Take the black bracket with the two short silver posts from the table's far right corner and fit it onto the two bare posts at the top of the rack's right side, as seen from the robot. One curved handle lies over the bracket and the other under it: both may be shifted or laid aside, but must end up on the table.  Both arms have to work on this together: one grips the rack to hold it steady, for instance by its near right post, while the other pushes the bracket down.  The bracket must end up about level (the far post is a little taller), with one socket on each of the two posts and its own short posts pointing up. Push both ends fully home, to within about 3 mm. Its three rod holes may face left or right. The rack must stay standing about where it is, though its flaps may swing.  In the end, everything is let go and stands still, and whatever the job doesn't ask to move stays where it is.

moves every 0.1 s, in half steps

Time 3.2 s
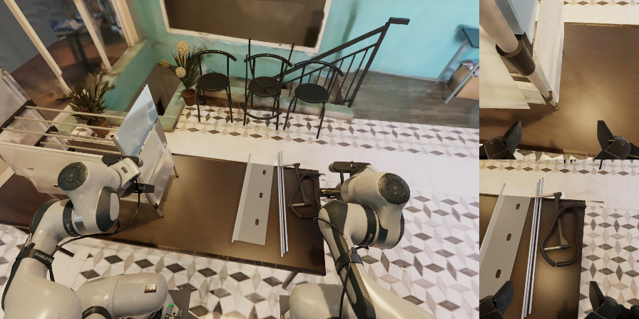C551 R583685354501587548600502494089e565636204 L404686363502589545600501493089e417634213

R497512528496504502460
R496524554490510503460
R493532582485514504460
R492526574488512503467
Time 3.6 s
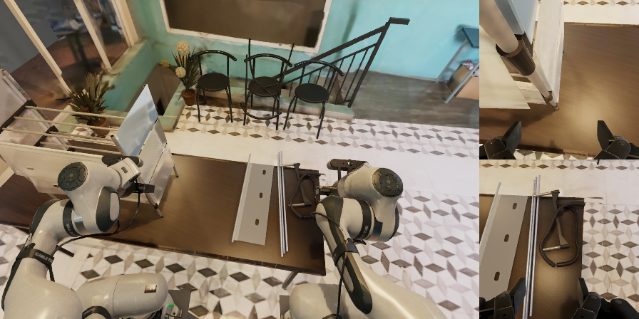C551 R583688358503589545600502491060e565630210 L404686363502589545600501493089e417634213

R490530583485512504478
R490536587485514504488
R487540595483516506500
R489532577487512505500
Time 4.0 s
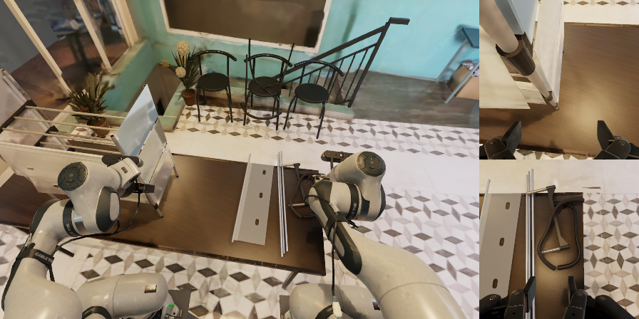C551 R582694368504592538599502485043e565618225 L404686363502589545600501493089e417634213

R489538579487512505500
R489542581487514507500
R488548587485516506500
R488536571489512505500
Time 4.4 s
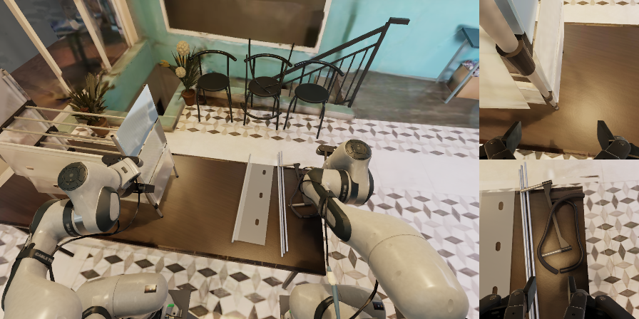C551 R581701377504595531598502479043e566611241 L404686363502589545600501493089e417634213

R487544575487514505500
R487550577487514505500
R486556583487516507500
R488544569491514505500
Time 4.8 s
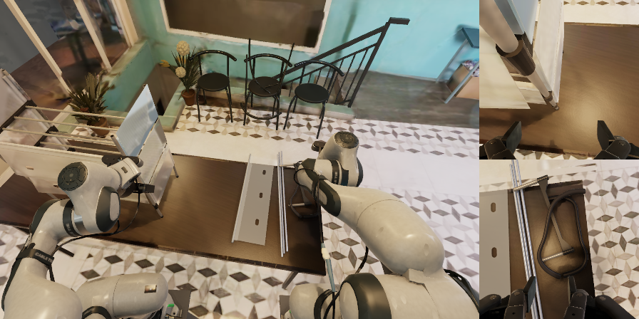C551 R580708385505597524596502473043e566607257 L404686363502589545600501493089e417634213

R490550569489514505500
R490554571487516507500
R487562575487516507500
R489548561489514505500
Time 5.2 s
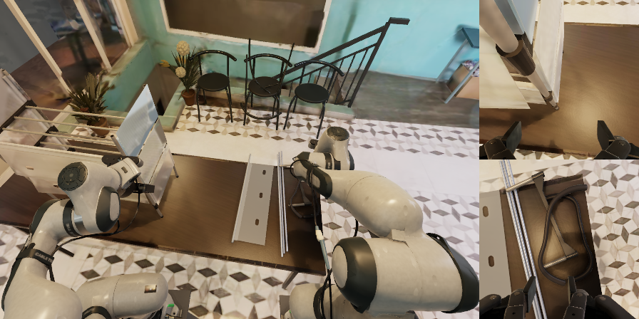C551 R580717393504598517594502467043e567607272 L404686363502589545600501493089e417634213

R489554561487514505500
R487560563487516507500
R486568565485516506500
R488552551487514505500
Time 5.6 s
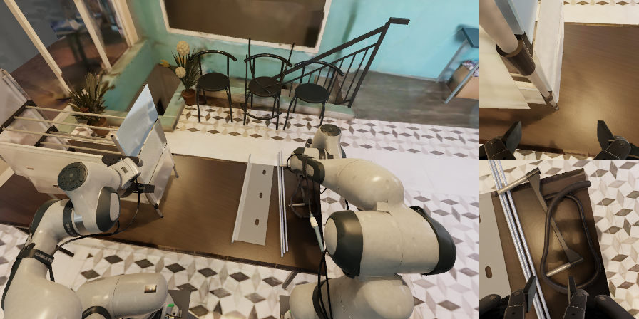C551 R579726401504599511592501462043e567609286 L404686363502589545600501493089e417634213

R488560549485514504500
R487564547485516506500
R487568545483516506500
R488556537485514506500
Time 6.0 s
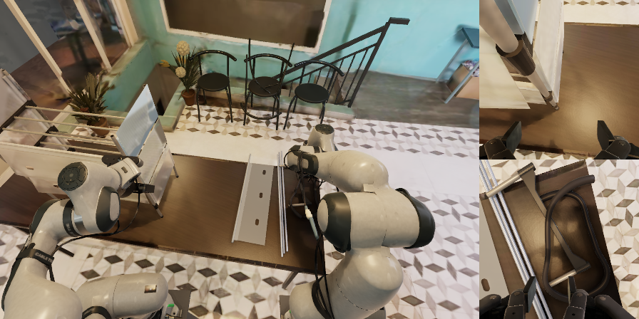C551 R579736406503600505590500456043e568613298 L404686363502589545600501493089e417634213

R488552531489510505500
R489544523492508503500
R490536517494506503500
R490530515496506504500
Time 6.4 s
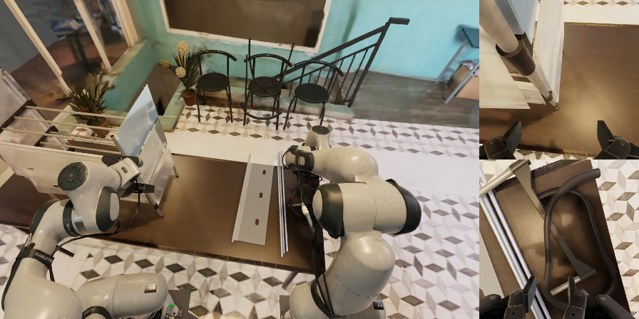C551 R579744409502600501589499454043e568617306 L404686363502589545600501493089e417634213

R490524513498506504500
R490520513
R490516513
R490516513
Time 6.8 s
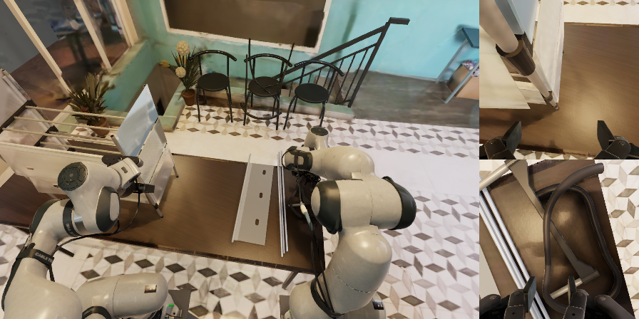C551 R578748409502600499589498454043e568618309 L404686363502589545600501493089e417634213

R490516515
R492516515
R492510513
R492504513
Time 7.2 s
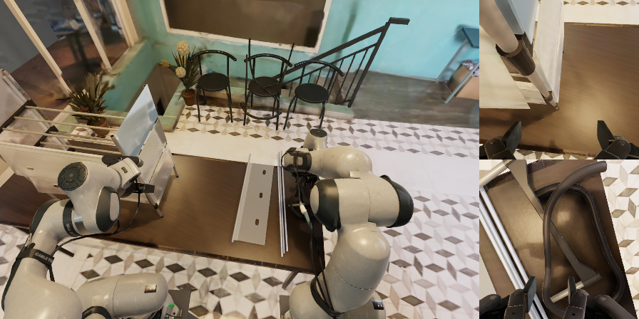C551 R578750410502600499589498454043e568620311 L404686363502589545600501493089e417634213

R493498511
R491496511
R491496511
R491496509
R491496509
R493496509
R493496509
R493496509
R493496509
R493496509
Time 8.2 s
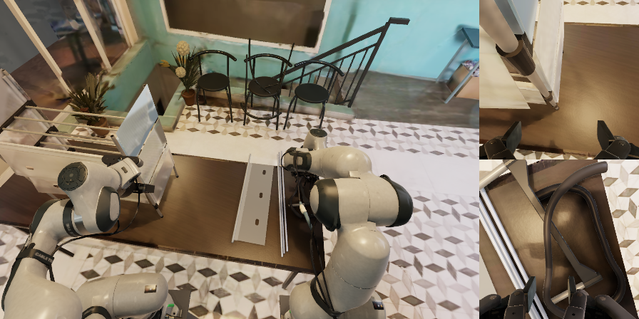C551 R578750410501600499588499453043e568620311 L404686363502589545600501493089e417634213

R493496507
R493498505
R496500504
hold
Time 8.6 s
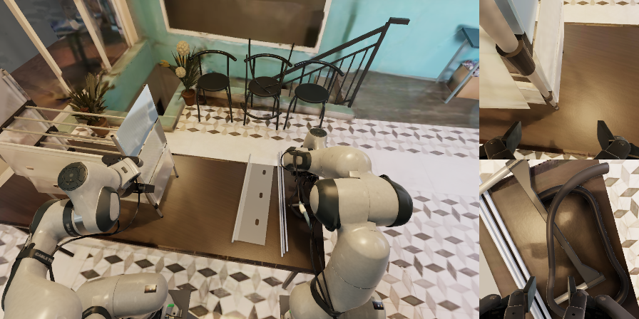C551 R577750411501600500588499452043e568620311 L404686363502589545600501493089e417634213

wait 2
R496530502
R494558503500498500500
R494568503
R494574501
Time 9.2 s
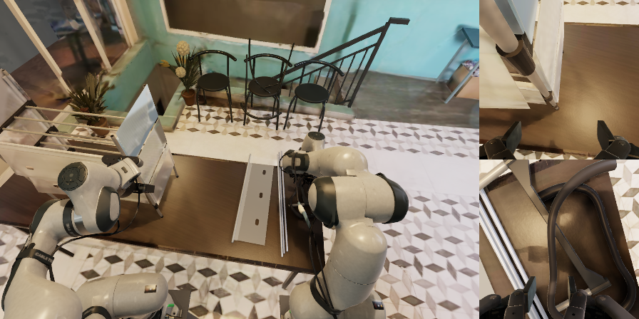C551 R577756412501600500588500452043e568622314 L404686363502589545600501493089e417634213

R496568500
R498556502
R498540502500498500500
R498530502
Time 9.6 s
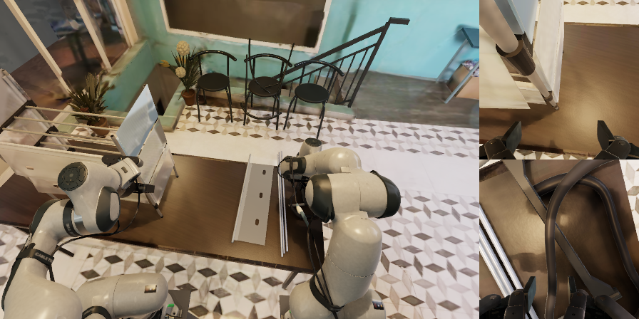C551 R576765412501600500588499453043e568626319 L404686363502589545600501493089e417634213

R500524502
R500520502
R500520502
R500520502
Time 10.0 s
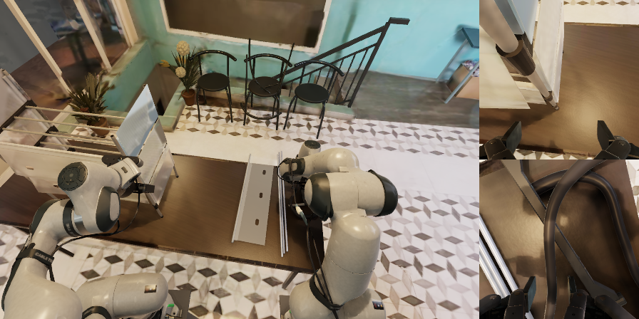C551 R576768412501600500588499453043e568627321 L404686363502589545600501493089e417634213

R500520502
R500520500
R500514500
R500508500
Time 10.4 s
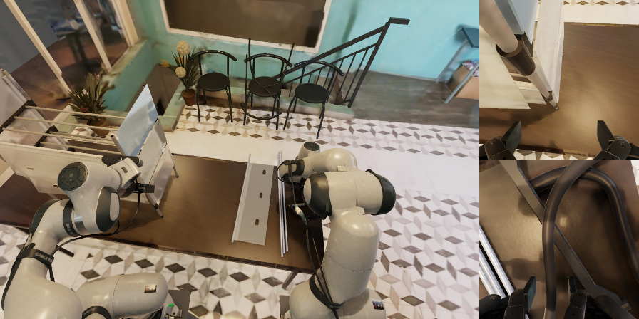C551 R576771412501600500588499453043e568628322 L404686363502589545600501493089e417634213

hold
hold
hold
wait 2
R500500500500496500460
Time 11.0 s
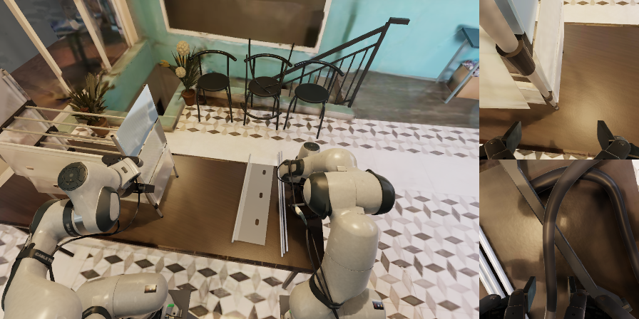C551 R576771412501600500588499453041e568629323 L404686363502589545600501493089e417634213

R500498500500496500460
R500500500500498500461
R500500500500498500472
R500500498500498500482
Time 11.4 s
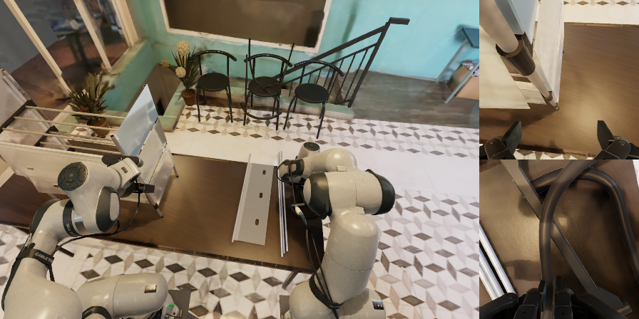C551 R576771412501600500588499453014e568629322 L404686363502589545600501493089e417634213

R500500498500498500487
R500500498500500500487
R500500498500500500487
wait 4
R482460498
R462422498
R438408495498498500490
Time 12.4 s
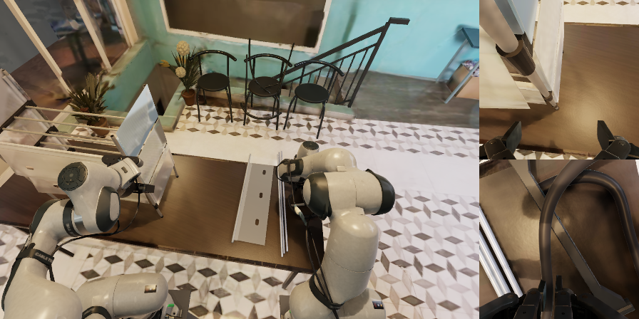C551 R574768413501600501589500455014e567628321 L404686363502589545600501493089e417634213

R419406487496496500490
R412416480494496501490
R410436476492496499490
R412452474492496499490
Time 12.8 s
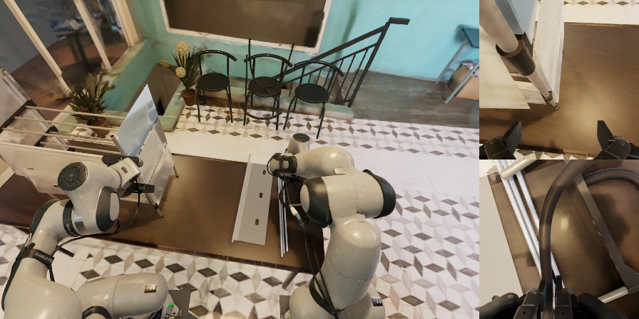C551 R559758414499600501591501459014e563623316 L404686363502589545600501493089e417634213

R414460474492494499490
R414466476492494499490
R416470478492494497490
R416472480492494497490
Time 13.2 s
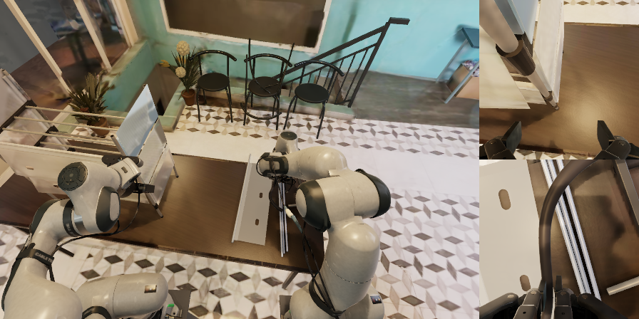C551 R545755412498600500593502464014e560622315 L404686363502589545600501493089e417634213

R413476482492494497490
R415480484490494497490
R415482486491494495490
R417490488493494495490
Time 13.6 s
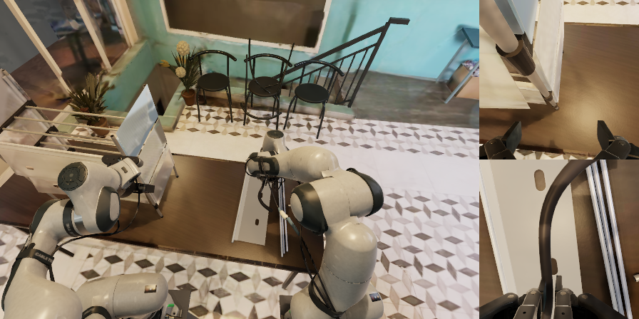C551 R529753410497600498595502469014e556623314 L404686363502589545600501493089e417634213

R416498492493494495490
R416504494493492495490
R416510496493492493490
R418512499493492493490
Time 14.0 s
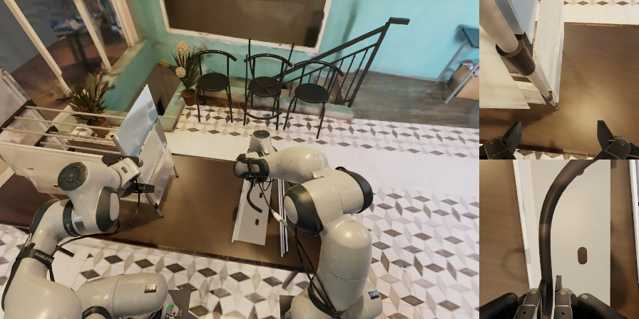C551 R514753409496600497597503475014e552624316 L404686363502589545600501493089e417634213

R418514499493494493490
R420516499493494493490
R419518501493494493490
R421520501493492493490
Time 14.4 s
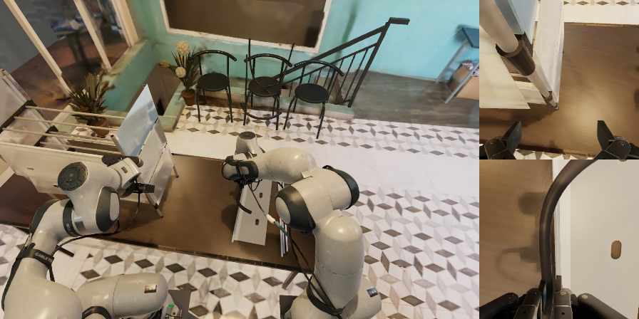C551 R500756408495600494598504480014e547628319 L404686363502589545600501493089e417634213

R421526503493492493490
R421530503493492493490
R423534503493492491490
R425542505495496491490
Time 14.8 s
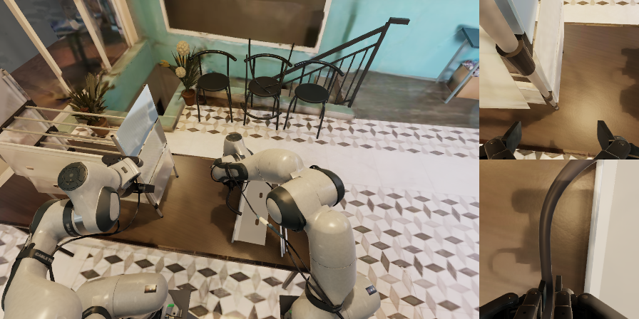C551 R486760407495600492599504486014e541634323 L404686363502589545600501493089e417634213

R427546506497498492490
R435548507497500492490
R457538507497500492490
R473538509497502492490
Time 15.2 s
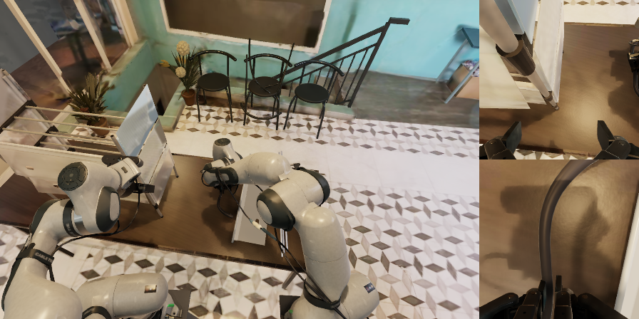C551 R474767407495600491599504488014e536641326 L404686363502589545600501493089e417634213

R487536511497502492490
R495534509499504492490
R497532508499504492490
R497526508499504492490
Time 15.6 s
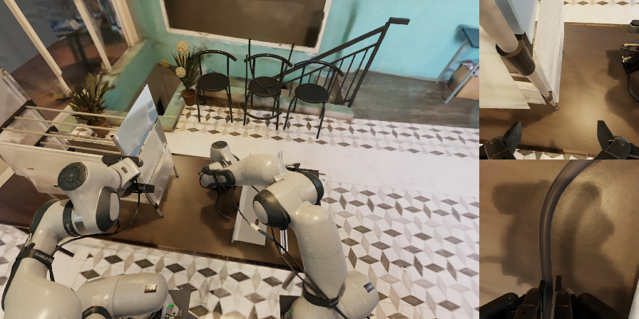C551 R472772407495599490599503488014e534645329 L404686363502589545600501493089e417634213

R497522508501504492490
R499518508501504492490
R499518508501504492490
R501518508501504492490
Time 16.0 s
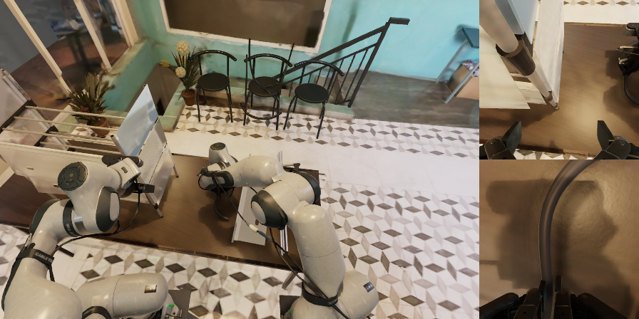C551 R470775407496599490599503488013e532648330 L404686363502589545600501493089e417634213

R501518508501504492490
R505514509501504492490
R507508509501504492490
R509504509501504492490
